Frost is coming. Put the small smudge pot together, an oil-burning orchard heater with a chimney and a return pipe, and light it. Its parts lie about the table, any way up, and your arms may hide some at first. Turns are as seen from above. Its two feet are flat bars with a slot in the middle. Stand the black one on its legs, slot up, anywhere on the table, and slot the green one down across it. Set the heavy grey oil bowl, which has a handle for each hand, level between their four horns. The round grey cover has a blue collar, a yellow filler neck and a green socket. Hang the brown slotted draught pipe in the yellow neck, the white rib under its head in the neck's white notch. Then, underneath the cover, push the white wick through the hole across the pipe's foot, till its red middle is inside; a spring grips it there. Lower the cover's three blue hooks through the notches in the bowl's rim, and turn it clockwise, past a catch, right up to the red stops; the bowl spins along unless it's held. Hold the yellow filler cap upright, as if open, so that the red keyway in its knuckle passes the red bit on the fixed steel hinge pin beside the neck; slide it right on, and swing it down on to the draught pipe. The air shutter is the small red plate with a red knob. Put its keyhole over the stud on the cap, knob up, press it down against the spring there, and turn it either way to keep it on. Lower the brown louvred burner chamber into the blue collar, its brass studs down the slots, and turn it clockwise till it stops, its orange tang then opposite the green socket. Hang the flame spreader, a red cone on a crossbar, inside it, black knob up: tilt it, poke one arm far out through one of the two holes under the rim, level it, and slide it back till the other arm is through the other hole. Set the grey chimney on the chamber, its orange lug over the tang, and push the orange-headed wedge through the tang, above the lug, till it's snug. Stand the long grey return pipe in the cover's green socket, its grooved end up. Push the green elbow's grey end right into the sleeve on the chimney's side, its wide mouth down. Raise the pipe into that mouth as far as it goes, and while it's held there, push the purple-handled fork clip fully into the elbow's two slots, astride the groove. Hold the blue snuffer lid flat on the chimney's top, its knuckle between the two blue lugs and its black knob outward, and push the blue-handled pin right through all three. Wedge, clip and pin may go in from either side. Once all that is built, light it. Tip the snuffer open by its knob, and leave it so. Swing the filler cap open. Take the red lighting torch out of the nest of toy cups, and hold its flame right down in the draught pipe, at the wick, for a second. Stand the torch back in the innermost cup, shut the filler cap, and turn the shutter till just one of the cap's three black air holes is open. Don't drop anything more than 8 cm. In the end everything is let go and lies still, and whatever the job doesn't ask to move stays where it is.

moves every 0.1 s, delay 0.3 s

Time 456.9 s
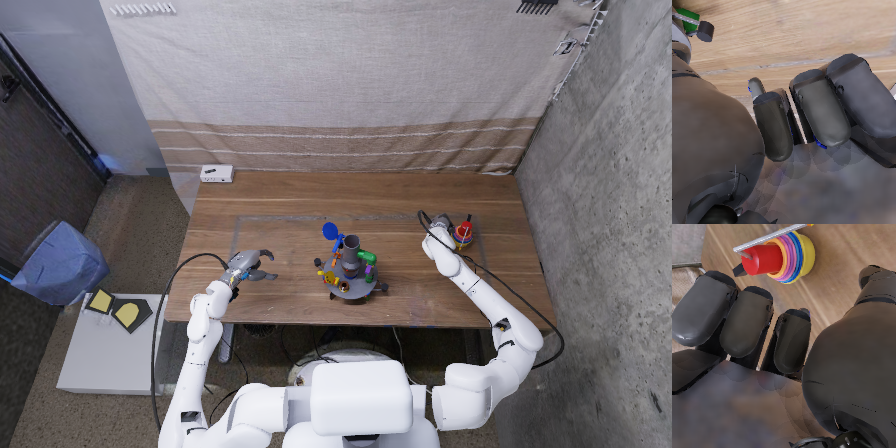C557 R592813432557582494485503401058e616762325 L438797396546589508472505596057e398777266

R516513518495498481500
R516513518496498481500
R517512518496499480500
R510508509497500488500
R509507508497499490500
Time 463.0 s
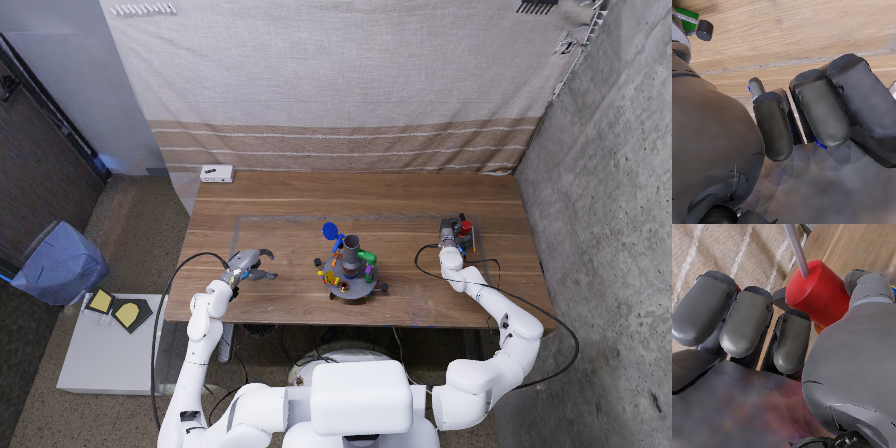C557 R621827454586518548549499413038e618758326 L438797397545589508472505596057e398777266

R504500499500481499490
R507500498500482500490
R508500498500483500490
R509500499500483499490
R509500499500482499490
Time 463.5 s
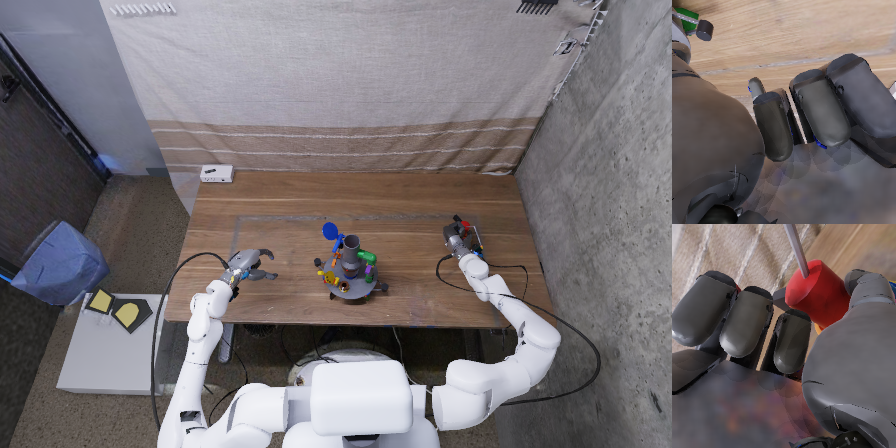C557 R619827453563518576577500436038e624754319 L438797397545589508472505596057e398777266

R509500500500482499490
R509500500500483499490
R509501501501484499490
R510501501501492499531
R513501500500500498531
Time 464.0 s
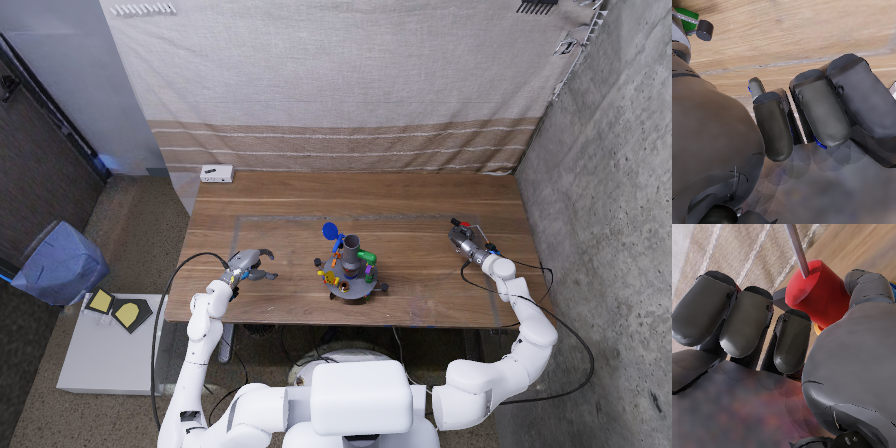C557 R619827453532519593594500467038e622756322 L438797397545589508472505596057e398777266

R509501499499502499524
R503499500500501500505
hold
R502499500
hold
